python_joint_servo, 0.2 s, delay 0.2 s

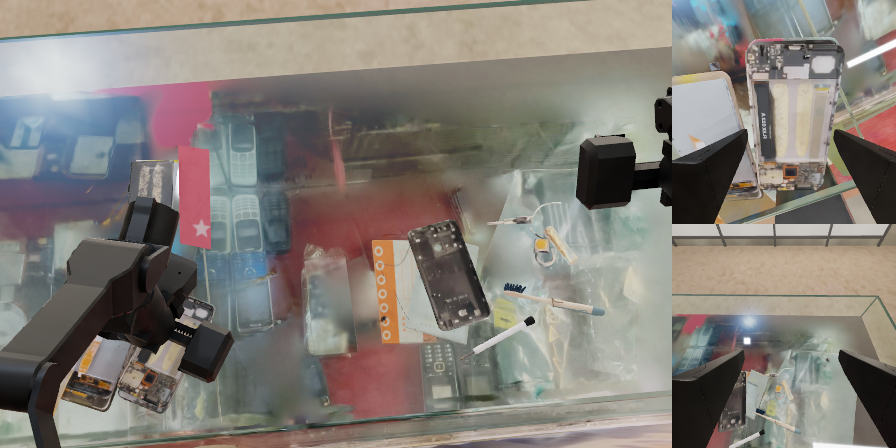R joints 2 68 75 -45 0 1, 345 -289 299, 78 3 -63, 2 -100 -1, 86. L joints -13 98 56 -50 0 15, 262 241 20, -3 1 -100, -47 -88 1, 78. Camera -6 49 920, 42 -4 -91, -9 -100 0
right.servo_j([0.026, 1.193, 1.302, -0.789, -0.006, 0.012])
right.gripper.move(0.086)
left.servo_j([-0.223, 1.706, 0.972, -0.871, -0.003, 0.268])
left.gripper.move(0.078)

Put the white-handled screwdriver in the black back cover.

left.servo_j([-0.222, 1.679, 1.020, -0.948, -0.001, 0.267])
